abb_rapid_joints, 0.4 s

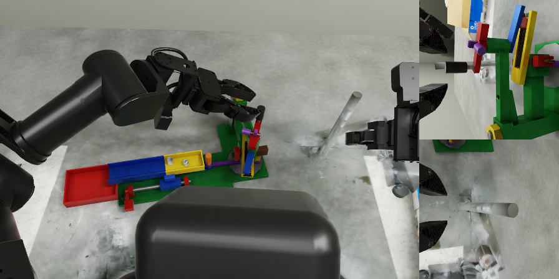R joints -149 -85 144 -127 -137 37 -53, 441 -310 212, 54 4 -84, 1 -100 -4, 36. L joints -67 39 -56 -106 -122 -48 28, 498 -59 258, 19 -84 -50, 98 21 0, 44. Camera -20 18 833, 59 2 -81, 4 -100 0
T_ROB_R: MoveAbsJ [-149.5,-84.6,144.5,-127.1,-137.3,37.3,-52.7], vmax, fine, tool0;
T_ROB_R: g_MoveTo 35.6;
T_ROB_L: MoveAbsJ [-67.5,38.6,-56.1,-106.1,-122.4,-48.2,28.3], vmax, fine, tool0;
T_ROB_L: g_MoveTo 44.3;

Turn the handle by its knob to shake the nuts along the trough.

T_ROB_R: g_MoveTo 36.5;
T_ROB_L: MoveAbsJ [-66.8,36.3,-57.3,-104.4,-123.7,-47.3,27.6], vmax, fine, tool0;
T_ROB_L: g_MoveTo 44.7;
